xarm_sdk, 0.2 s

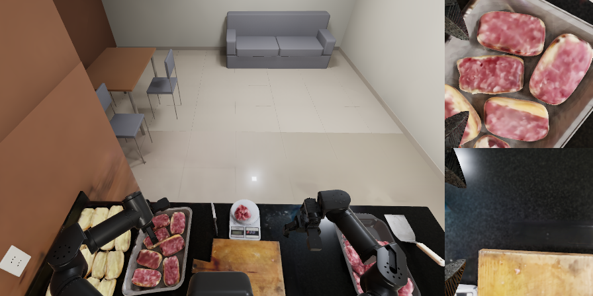R 422 -344 130, 0 0 -100, 0 100 0, 95. L 443 352 75, 0 0 -100, -80 -61 0, 95. Camera -43 -23 1188, 70 3 -71, 3 -100 -1
right.set_servo_cartesian([422.1, -344.4, 129.9, 179.9, -0.2, -179.9])
right.set_gripper_position(850)
left.set_servo_cartesian([443.3, 351.6, 75.0, 179.9, -0.3, -52.7])
left.set_gripper_position(850)

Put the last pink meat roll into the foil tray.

right.set_servo_cartesian([422.2, -344.7, 129.9, 179.9, -0.2, -179.9])
left.set_servo_cartesian([442.5, 352.3, 79.2, 180.1, -0.1, -52.7])
left.set_gripper_position(846)
